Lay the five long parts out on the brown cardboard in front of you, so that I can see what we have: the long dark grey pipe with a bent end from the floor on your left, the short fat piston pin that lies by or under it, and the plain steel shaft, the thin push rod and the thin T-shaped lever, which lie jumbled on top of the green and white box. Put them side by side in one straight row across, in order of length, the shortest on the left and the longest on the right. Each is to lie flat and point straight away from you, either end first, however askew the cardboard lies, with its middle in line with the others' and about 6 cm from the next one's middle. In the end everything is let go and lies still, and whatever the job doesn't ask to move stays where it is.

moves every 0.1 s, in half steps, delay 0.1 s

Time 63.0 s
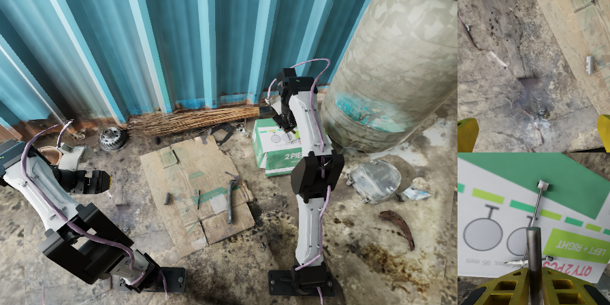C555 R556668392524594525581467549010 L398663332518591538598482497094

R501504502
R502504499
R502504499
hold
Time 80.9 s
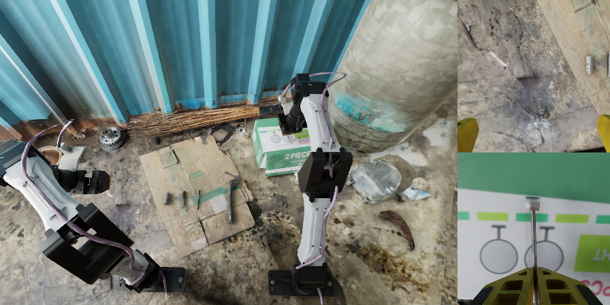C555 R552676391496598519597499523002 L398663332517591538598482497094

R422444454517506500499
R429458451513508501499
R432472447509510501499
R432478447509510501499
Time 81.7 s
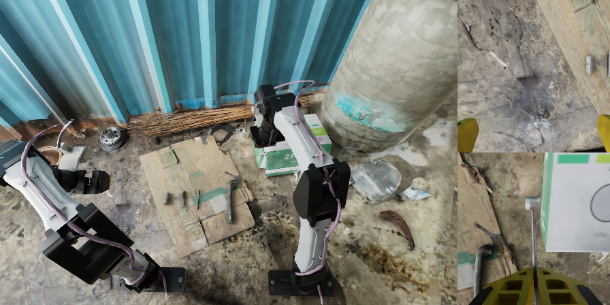C555 R527672373497598521598499520002 L398663332517591538598482497094

R434488442509512501499
R434492447509512501499
R434496447510512503499
R438500447508512503499
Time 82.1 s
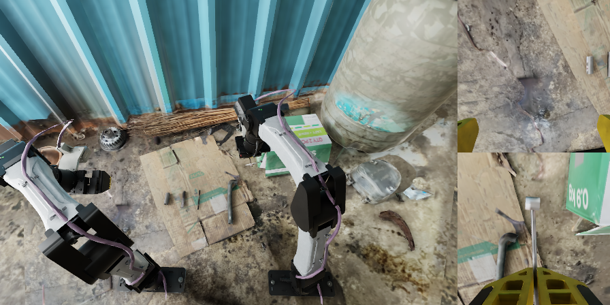C555 R515674364498598520598498517002 L398663332517591538598482497094

R440504446508512503499
R439508449508512503499
R441512448508512503499
R442518452508512503499
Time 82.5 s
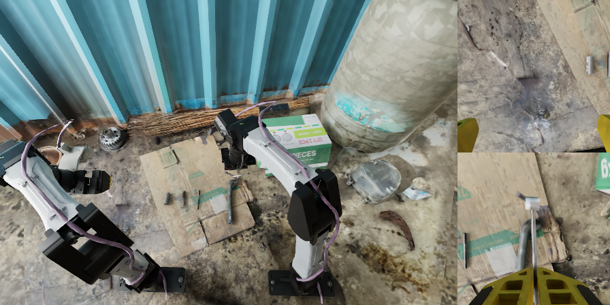C555 R505679355499598519599498514002 L398663332517591538598482497094

R446522455508514503499
R446526457510514503499
R450536460508512503499
R454546464508512503499
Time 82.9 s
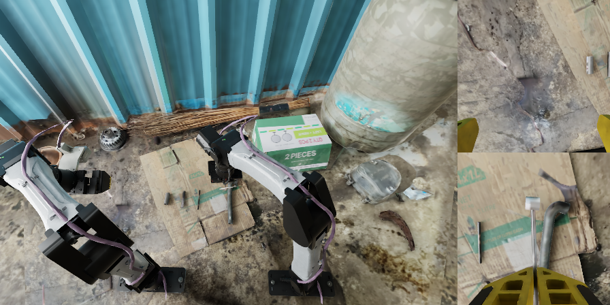C555 R495685346500598519599498511002 L398663332517591538598482497094

R457556467506512504499
R463568476507510502499
R467576483504508500499
R476576488504506500499
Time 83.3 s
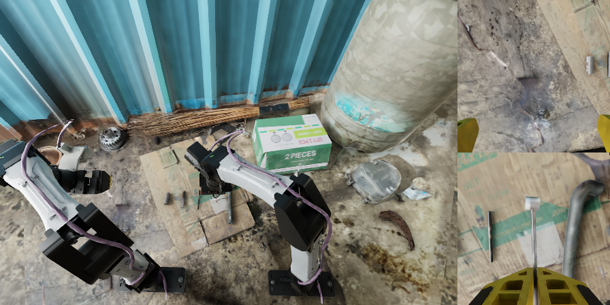C555 R488694340499598519600499507002 L398663332517591538598482497094

R483562494506506500499
R488548498507504502499
R490540502507502502499
R496536501506500500499
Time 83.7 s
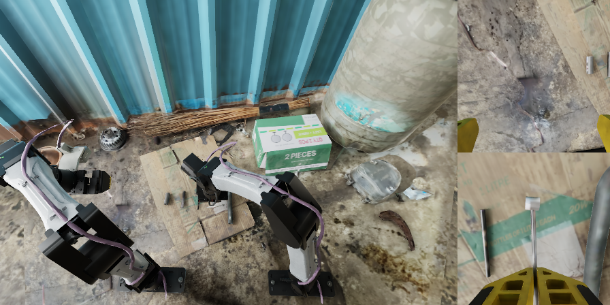C555 R486703339499598519600500505002 L398663332517591538598482497094

R500534500
R502530499
R501526497
R503520497
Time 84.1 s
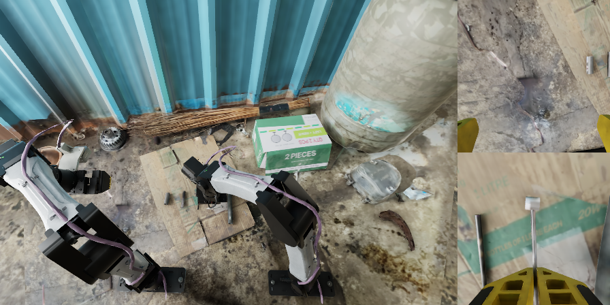C555 R485708339499598520600501504002 L398663332517591538598482497094

R505522496
R504522494
R504522494
R506518493
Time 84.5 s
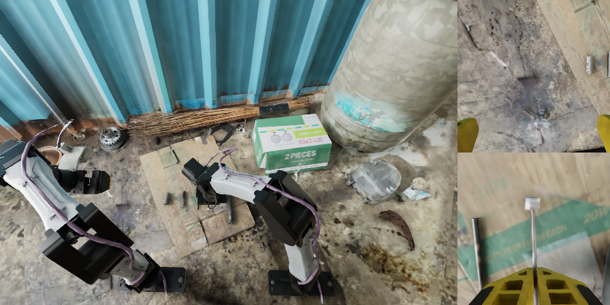C555 R485710340498598521600501504002 L398663332517591538598482497094

R506512493
R506508493
R506508493
R508508493
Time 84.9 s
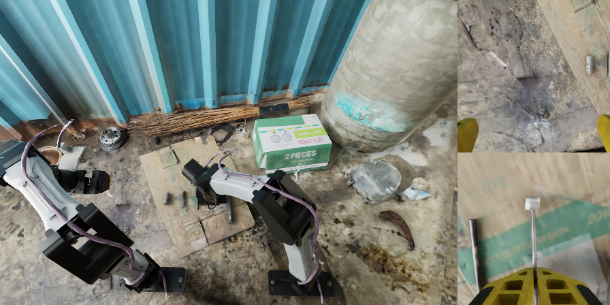C555 R485711340498598521600501504002 L398663332517591538598482497094

R506506493
R506504498
hold
hold
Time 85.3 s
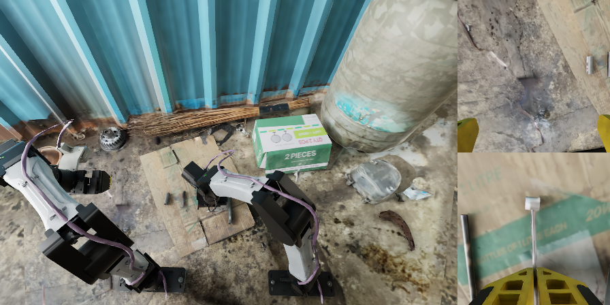C555 R485712339500598522600499505002 L398663332517591538598482497094

hold
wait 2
R500498500500500500522
R500498500500500500522
R500498500500500500516
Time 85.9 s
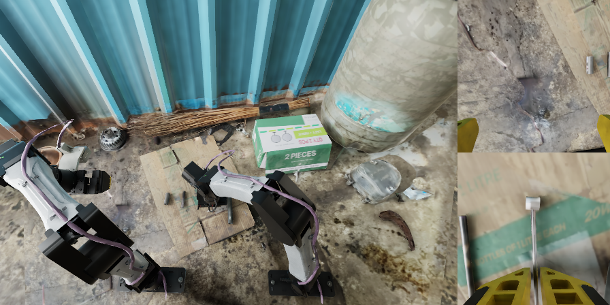C555 R485712339500598522600499505015 L398663332517591538598482497094

hold
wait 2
R500468500
R500440500
R499394498503502501509
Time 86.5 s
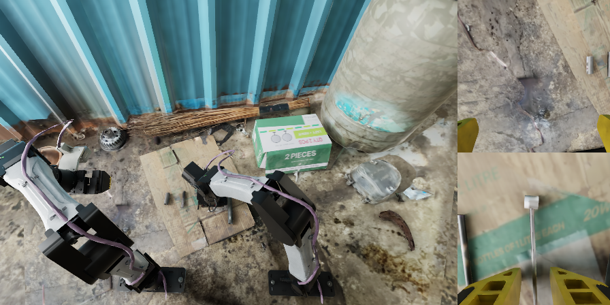C555 R486712338501598521600498505023 L398663332517591538598482497094

R498354501509504505509
R509334486513506506540
R525334466517508504537
R546356441514510499540
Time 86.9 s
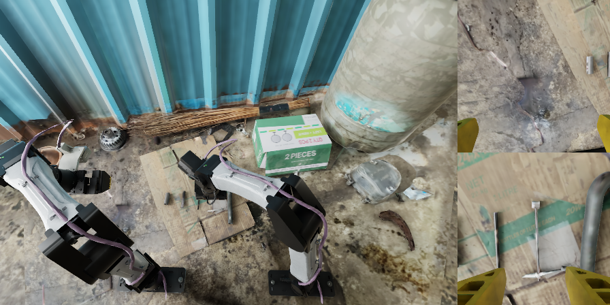C555 R485694339499597525600500503057 L398663332517591538598482497094

R561374426512510497528
R550414448507510497518
R534450472504508499500
R520482490501506497500
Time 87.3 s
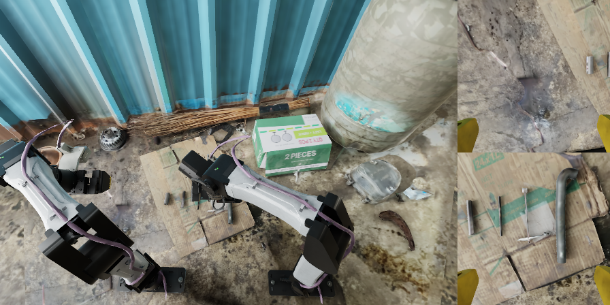C555 R491676330499595531600501501093 L398663332517591538598482497094

R510494498
R506494500
R504494500
R504494499
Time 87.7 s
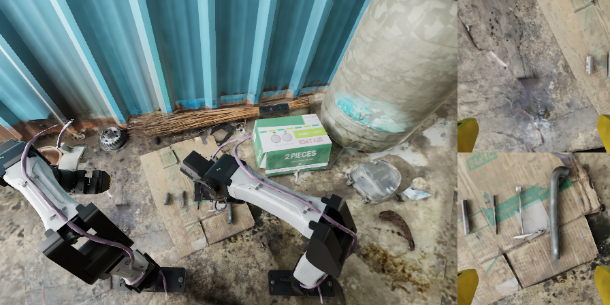C555 R492675329501595531600500499093 L398663332517591538598482497094

R502494499
R502494499
R500494500
R500494500
R500494500
R500494500
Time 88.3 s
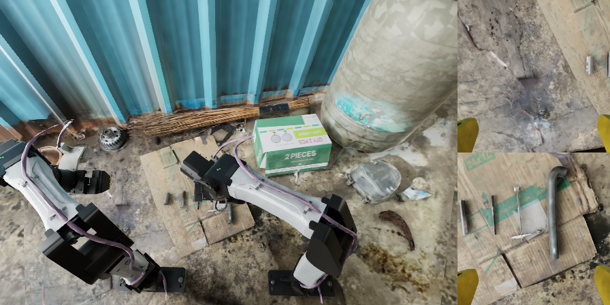C555 R493675329501595531600499498093 L398663332517591538598482497094

R500496500
hold
hold
hold
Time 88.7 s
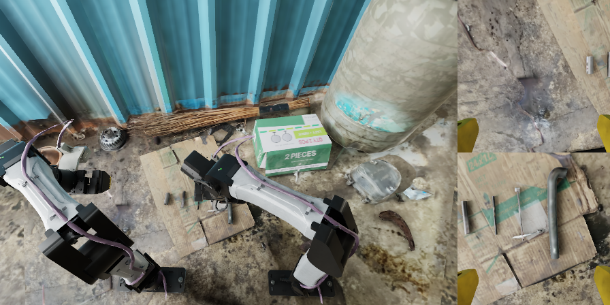C555 R493675329501595532600500498093 L398663332517591538598482497094

hold
hold
hold
hold
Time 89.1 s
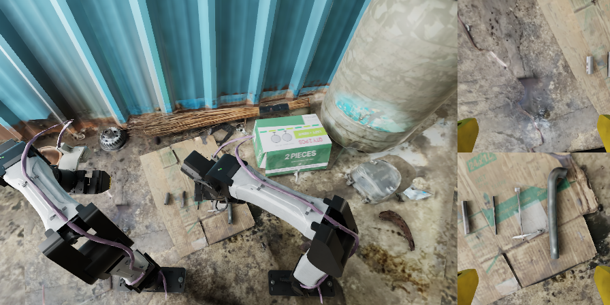C555 R493675329501595532600500498093 L398663332517591538598482497094

hold
hold
hold
hold
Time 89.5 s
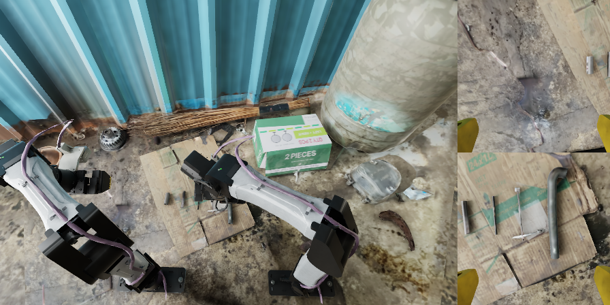C555 R493675329501595532600500498093 L398663332517591538598482497094

hold
hold
hold
hold
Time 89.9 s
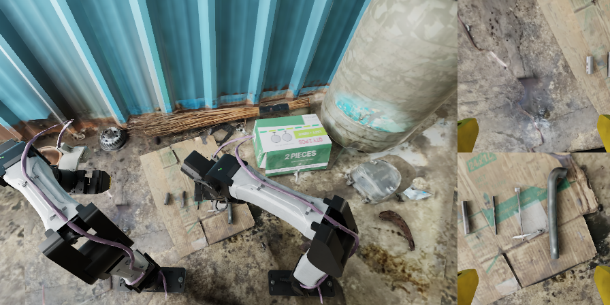C555 R493675329501595532600500498093 L398663332517591538598482497094

done
